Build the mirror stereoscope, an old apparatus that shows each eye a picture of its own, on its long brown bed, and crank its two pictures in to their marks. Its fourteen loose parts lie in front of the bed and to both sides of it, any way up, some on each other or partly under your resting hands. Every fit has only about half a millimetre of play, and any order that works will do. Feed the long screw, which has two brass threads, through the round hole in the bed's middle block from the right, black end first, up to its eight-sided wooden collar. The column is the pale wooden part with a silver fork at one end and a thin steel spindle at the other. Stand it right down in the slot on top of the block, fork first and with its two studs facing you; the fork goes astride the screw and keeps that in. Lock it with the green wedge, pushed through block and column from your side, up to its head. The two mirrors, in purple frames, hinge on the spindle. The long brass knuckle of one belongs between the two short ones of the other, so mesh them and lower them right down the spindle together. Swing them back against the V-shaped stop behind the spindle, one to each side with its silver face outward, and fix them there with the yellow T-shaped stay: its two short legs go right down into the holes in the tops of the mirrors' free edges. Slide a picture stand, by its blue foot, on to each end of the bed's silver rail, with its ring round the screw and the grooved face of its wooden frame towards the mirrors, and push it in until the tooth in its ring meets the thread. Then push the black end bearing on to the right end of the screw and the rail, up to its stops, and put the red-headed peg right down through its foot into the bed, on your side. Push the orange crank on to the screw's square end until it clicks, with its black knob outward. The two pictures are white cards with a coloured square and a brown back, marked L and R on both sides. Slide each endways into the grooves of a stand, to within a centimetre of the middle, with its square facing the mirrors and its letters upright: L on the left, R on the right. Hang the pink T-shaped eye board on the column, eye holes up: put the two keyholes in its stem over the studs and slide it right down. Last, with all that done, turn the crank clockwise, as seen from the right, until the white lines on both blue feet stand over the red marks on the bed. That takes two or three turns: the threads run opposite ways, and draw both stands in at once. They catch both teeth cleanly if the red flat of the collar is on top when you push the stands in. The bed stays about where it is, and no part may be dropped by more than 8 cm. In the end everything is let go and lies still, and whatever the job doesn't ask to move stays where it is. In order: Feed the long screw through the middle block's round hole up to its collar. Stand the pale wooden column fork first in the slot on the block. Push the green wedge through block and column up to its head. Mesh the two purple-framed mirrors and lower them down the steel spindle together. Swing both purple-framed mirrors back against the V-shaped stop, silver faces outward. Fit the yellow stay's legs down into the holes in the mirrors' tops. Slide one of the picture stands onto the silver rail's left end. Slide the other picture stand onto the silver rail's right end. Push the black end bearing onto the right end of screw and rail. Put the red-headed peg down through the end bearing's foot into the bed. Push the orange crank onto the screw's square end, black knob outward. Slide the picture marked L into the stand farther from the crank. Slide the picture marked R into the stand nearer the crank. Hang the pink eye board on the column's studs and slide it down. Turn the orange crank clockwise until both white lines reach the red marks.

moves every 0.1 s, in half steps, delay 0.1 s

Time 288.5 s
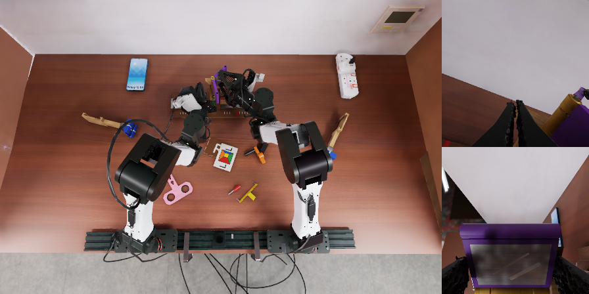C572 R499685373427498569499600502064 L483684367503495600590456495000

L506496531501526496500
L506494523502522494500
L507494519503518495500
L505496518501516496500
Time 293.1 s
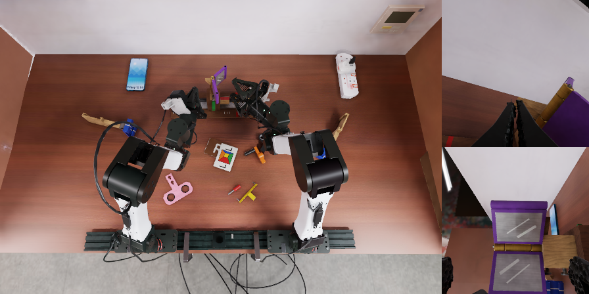C572 R510684363428497569498600503088 L479684362519494598587456481000

R500508500
R500508500
R500508500
R500506500
R500506500
R499506502
R499506502
R499506502
R499506502
R499506502
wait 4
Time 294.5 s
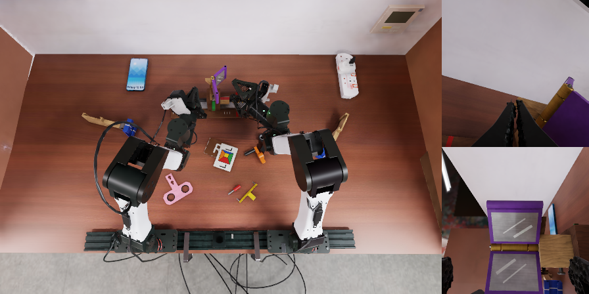C572 R510685363428497569499600502088 L479684362519494598587456481000

hold
R514498504502504489500
R529500507507506478500
R547488509513508466500
R556466506522508460500
R558442500532506456500
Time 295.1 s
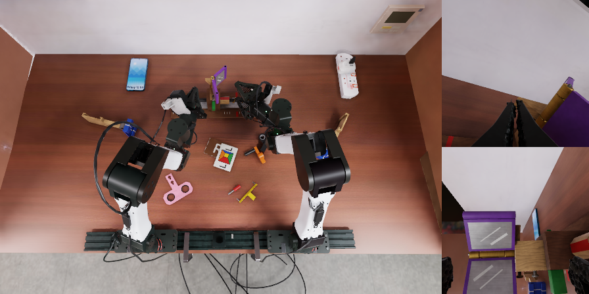C572 R515691364430509571510599497088 L479684362519494598587456481000

R557436495534504453500
R557444487531502451500
R559450484529500450500
R557450480529498452500 L513522516489496498500
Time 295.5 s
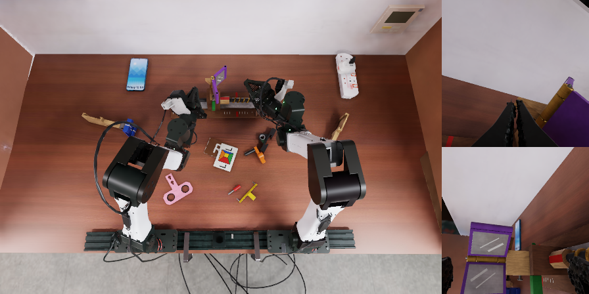C572 R525687364436519574532595504088 L479684362519494598587456481000

R556450477529496452500 L528544533479492496500
R538458480524494463500 L528530533486492493500
R538460472524492461500 L532536538482486491500
R542466466519492457500 L532566543471478493500
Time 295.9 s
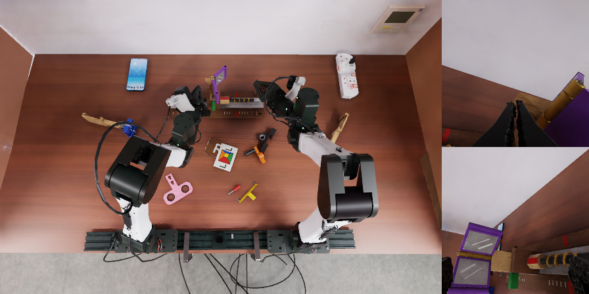C572 R534685362440527576551585510088 L482688365515503599588453488000

R553462456521490451500 L533574541466470494500
R554454455524488449500 L528564533469464496500
R552456448526484447500 L518548524472458498500
R551462442524482446500 L517540518476458501500
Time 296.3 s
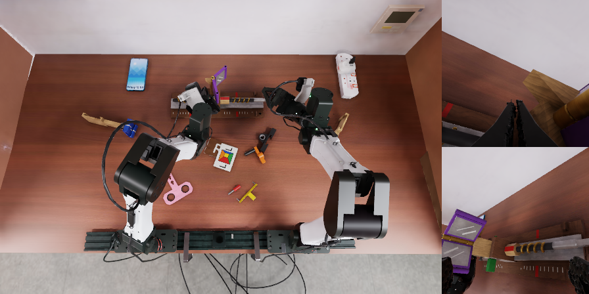C572 R543683356445538574568572513088 L485698370500524597589455511000

R548466436524480446500 L534534506481460504500
R544466431523478448500 L550532500484464506500
R538468425521474447500 L564522490489468509500
R536468421520472448500 L580516484491474511500
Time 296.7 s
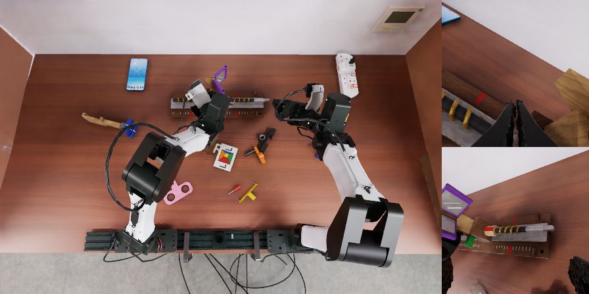C572 R552681346450549572582553521088 L482702370469536588585470543000

R522472445520476463500 L584516489497490501500
R518474445519476465500 L587498486504492501500
R516484429513474463500 L589482482507492504500
R514482440513478470500 L588480487509496501500
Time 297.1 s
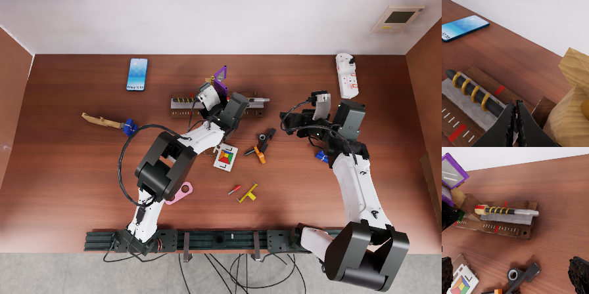C572 R558680335453556568588535531088 L485702365450536579581486557000

R512474438518474469500 L586464483517494504500
R507482428514472468500 L584454479515494510500
R506484434512476472500 L580454481516496508500
R500482450516478477500 L573454484520498506500
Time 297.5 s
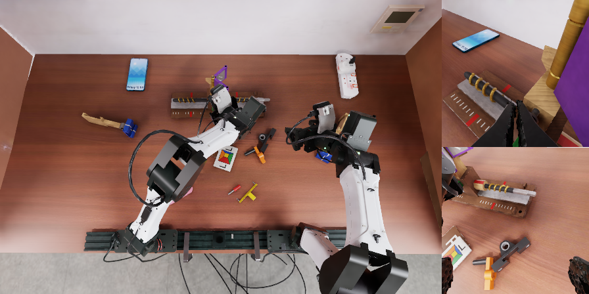C572 R561679325455562565589522541088 L491697360441529575578498562000

R499486458512480482500 L567458487521500504500
R497492462509484487500 L563458485520502506500
R495490468508486488500 L536476483513496516500
R494490472506488492500 L515488488509492518500
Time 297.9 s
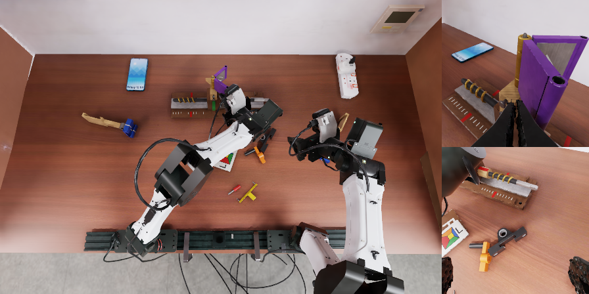C572 R562678319456564563587512548088 L500688357441521578579495561000

R493492478506490494500 L512498496509494511500
R494490487507494497500 L508506503509496508500
R493488488506496499500 L504510508506496509500
R492492490 L499510509503496514500
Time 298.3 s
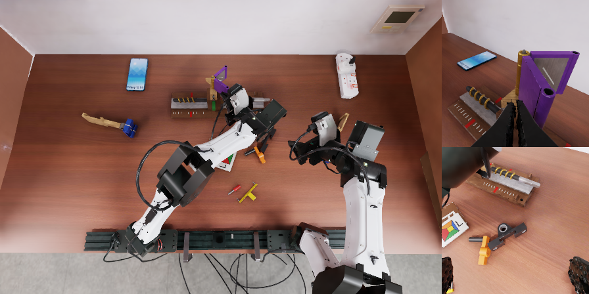C572 R562678317457565562586508551088 L501684356439516578578494562000

R494492491 L495510511501498517500
R494492491 L491512511498498521500
R494494491 L485512504489498527500
R496496495 L483500501489496524500
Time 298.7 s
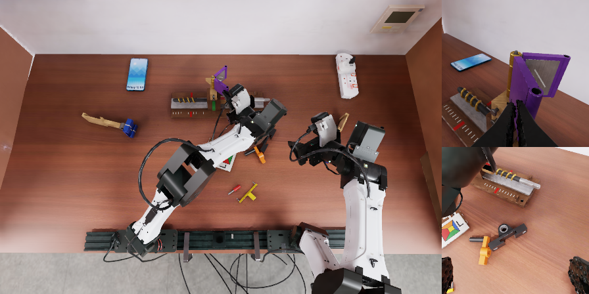C572 R561677316456564563585507552088 L503685358440512579578491561000

R498500496 L484494502492494516500
L484494502498494511500
L491490506503496502500
L491488506504496501500
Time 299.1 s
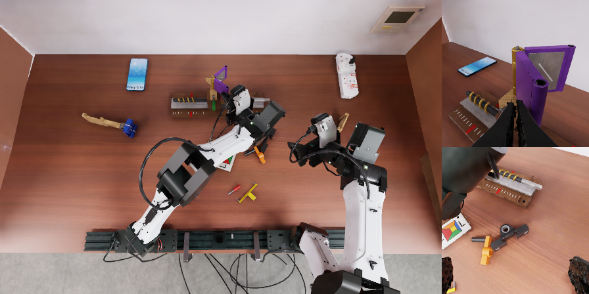C572 R561677316456564563585508552088 L502685358439511578579499562000

L489496502498496506500
L493498500
hold
hold
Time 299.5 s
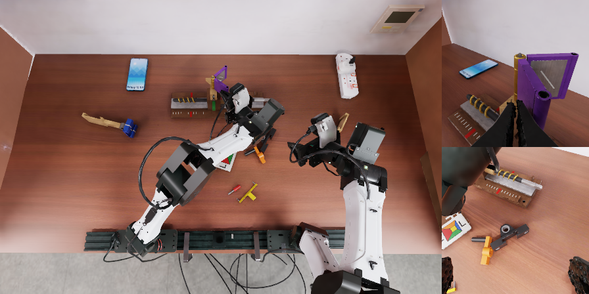C572 R561677315456564563585508552088 L500684358437510577578500563000

hold
L495502497498510499500
L487506494497518498500
L476506489489524509500
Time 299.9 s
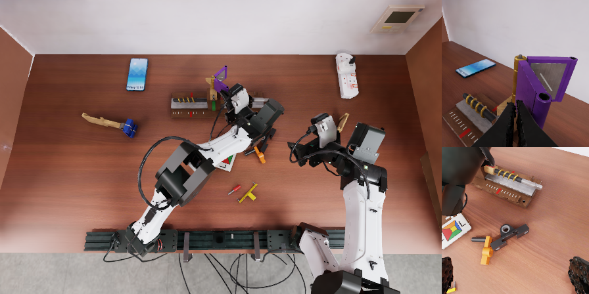C572 R561677315456564563585508552088 L500684358438508578578492562000

L474506492484526516500
L475510498482528519500
L477514502483530518500
L481512507488530514500
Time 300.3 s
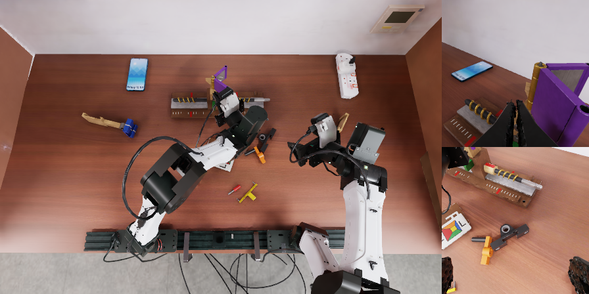C572 R561677315456564563585508552088 L494683356445508583583493555000

L482508509491532511500
L486508514492532509500
L487506516493532507500
L491504521497532505500
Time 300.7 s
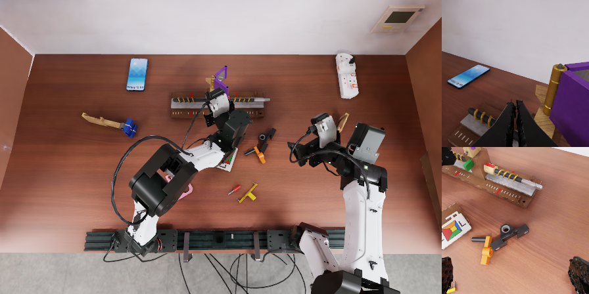C572 R561677315456564563585508552088 L488684357453509588588497547000

L493504522497534505500
L497506527497534505500
L500504529498534503500
L504502529499534502500
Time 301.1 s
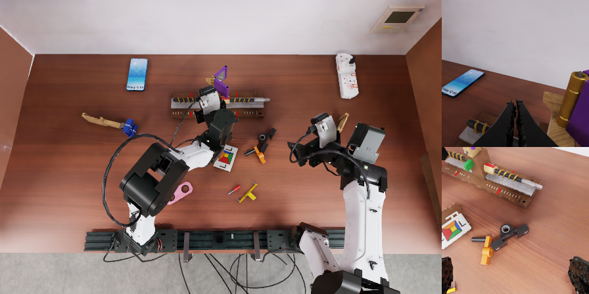C572 R561677315456564563585508552088 L483684360462509592592499538000

L509502530499536502500
L512514532496536502500
L515528534493538503500
L524518540497540501500
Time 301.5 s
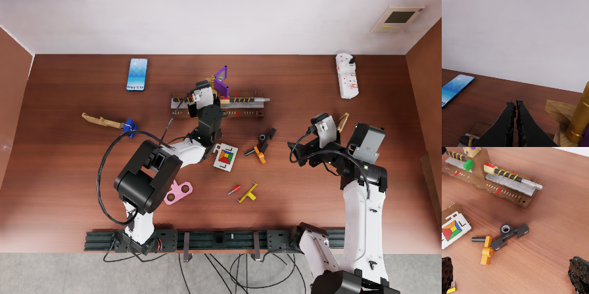C572 R561677315456564563585508552088 L480684365473510596596501528000

L532508543501538498500
L534508532501532498500
L538510533500532500500
L539516536500534500500
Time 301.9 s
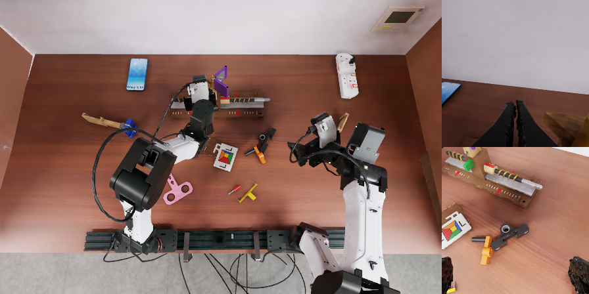C572 R561677315456564563585508552088 L480683370484510598599500516000

L532518531499528502500
L531524526497526501500
L534524521497524501500
L534524521497522501500
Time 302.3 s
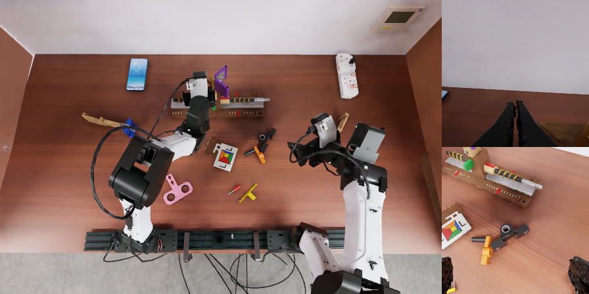C572 R561677315456564563585508552088 L481683373493509599600500507000

L532526521496520502500
L519518511497514501500
L509510501500508500500
L508512498500506500500
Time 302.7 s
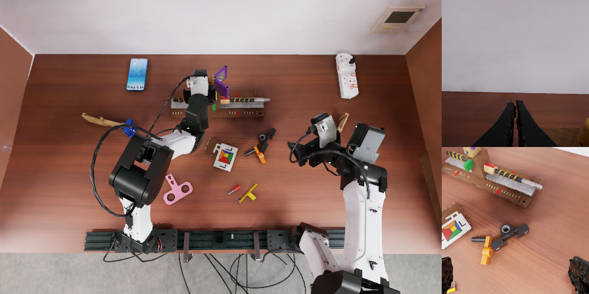C572 R561677315456564563585508552088 L483683375497509600600500503000

L508512498498506499500
L508514498497508501500
L508514498498508499500
L508514498498506499500
L511514498498508499500
L511514498498506499500
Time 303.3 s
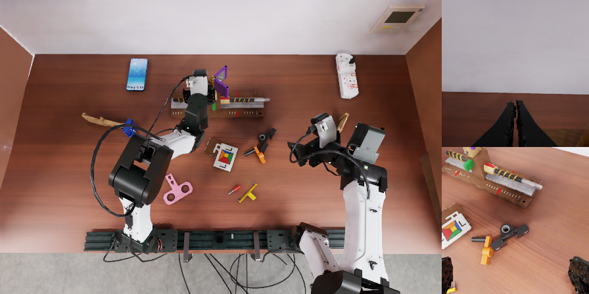C572 R561677315456564563585508552088 L482683375498509600600500503000

L508512498
L506512499
L506512499
L503510499
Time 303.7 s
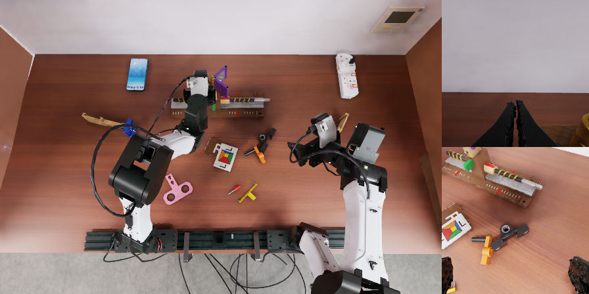C572 R561677315456564563585508552088 L483683375500509600600500500000

L503510499
L503510499
L503510499
L502508501
hold
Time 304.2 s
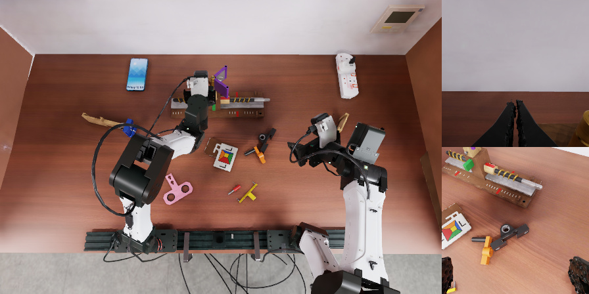C572 R561677315456564563585508552088 L483684375500509600600500500000

hold
hold
hold
L503494478
L507490461501502498500
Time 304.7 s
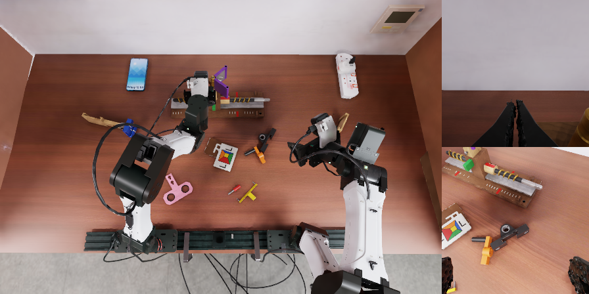C572 R561677315456564563585508552088 L483685374500510600600500500000

L507486457
L506462458508502496500
L498444463512500493500
L493446467509498494500
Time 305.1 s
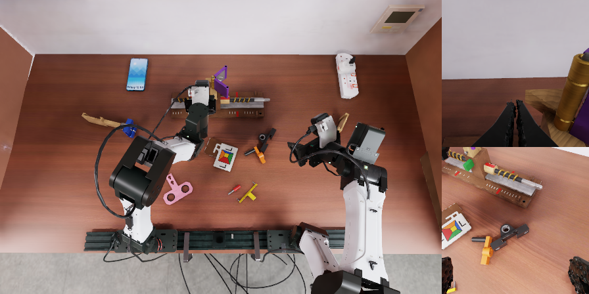C572 R561677315456564563585508552088 L484689368502513599600501498000

L494454472509498494500
L494458477508498496500
L492464480507498497500
L489462481507498500500
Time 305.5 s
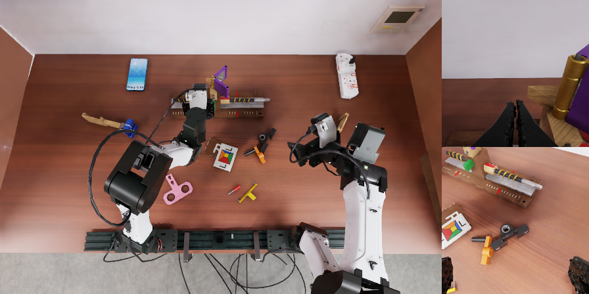C572 R561677315456564563585508552088 L483688365502513599600500498000

L489460481508498498500
L489460483508496498500
L492460490508496498500
L494460494508498498500
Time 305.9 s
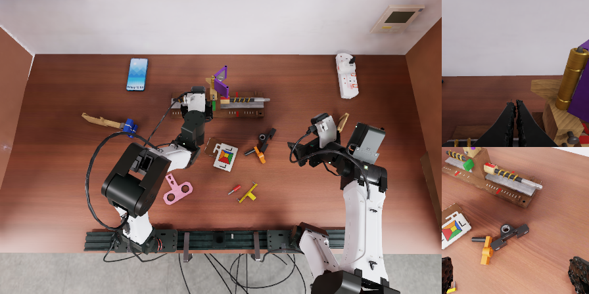C572 R561677315456564563585508552088 L481688363501513599600500499000

L496460495508498498500
L497460493508498498500
L496460495508498498500
L498466496507498500500
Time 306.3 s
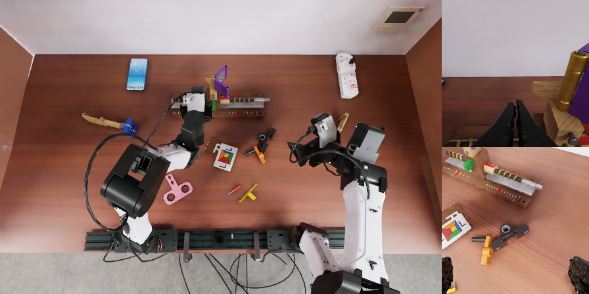C572 R561677315456564563585508552088 L481686362501512599600500499000

L499482497
L501496498
hold
hold
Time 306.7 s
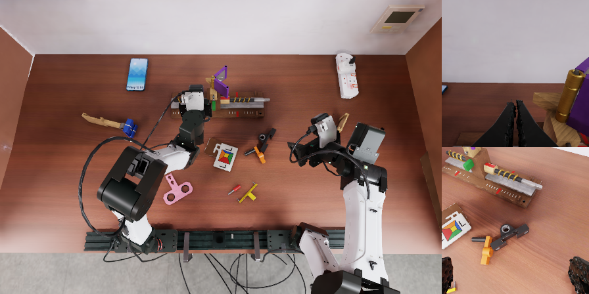C572 R561677315456564563585508552088 L480683362500509600600499500000

hold
hold
hold
R493492529504496501460 L524494497498500496500
